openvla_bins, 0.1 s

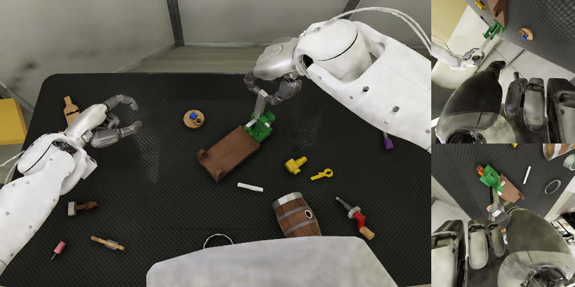R 110 -112 689, -2 42 91, 64 70 -31, 18, tips -38 -84 196, -35 -107 196, -18 -77 99, 1 -78 93, 19 -85 82. L -196 -65 734, 82 -4 57, -31 -87 39, 34, tips -48 77 197, -46 118 198, -21 74 101, -1 77 95, 18 83 84. Camera 786, 0 -42 -91

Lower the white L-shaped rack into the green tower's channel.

128 129 130 128 128 128 0 128 128 128 128 128 128 128 128 128 128 128 128 128 128 128 128 128 128 128 128 128 97 128 128 128 128 128 128 128 128 128 128 128 128 128 128 128
